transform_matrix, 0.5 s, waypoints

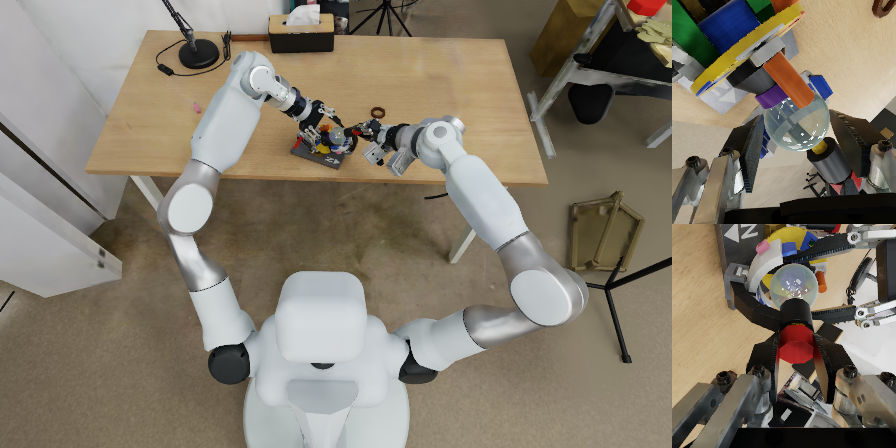R 564 -84 134, 65 54 -54, 14 61 78, 25. L 588 -27 92, 5 -67 -74, 64 -55 54, 50. Camera -131 -18 877, 48 -1 -88, 0 -100 1
right matrix: -0.749 0.136 0.648 0.564 0.579 0.611 0.540 -0.084 -0.323 0.780 -0.537 0.134; gripper: 0.025
left matrix: 0.767 0.639 0.054 0.588 0.503 -0.549 -0.668 -0.027 -0.397 0.539 -0.742 0.092; gripper: 0.050

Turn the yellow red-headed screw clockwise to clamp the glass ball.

right matrix: -0.645 0.465 0.607 0.565 0.762 0.457 0.459 -0.082 -0.064 0.758 -0.649 0.133; gripper: 0.012
left matrix: 0.768 0.639 0.054 0.588 0.503 -0.548 -0.668 -0.027 -0.397 0.540 -0.742 0.092; gripper: 0.037
